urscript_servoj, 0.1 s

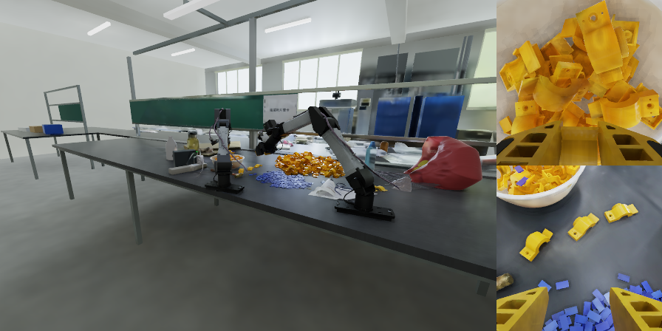R joints 61 131 109 -18 6 4, 318 231 137, 46 62 -63, 81 -59 1, 46. L joints 31 135 132 -85 3 -76, 402 543 116, 5 -2 -100, 96 29 4, 25. Camera -863 -227 373, 88 41 -24, 42 -91 0
servoj([1.0632, 2.2903, 1.9060, -0.3099, 0.1059, 0.0685]) # right
rq_move(131) # right
servoj([0.5405, 2.3606, 2.3033, -1.4806, 0.0549, -1.3179]) # left
rq_move(187) # left

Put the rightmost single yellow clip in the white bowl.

rq_move(130) # right
servoj([0.5580, 2.4196, 2.3028, -1.4804, 0.0540, -1.3433]) # left
rq_move(216) # left
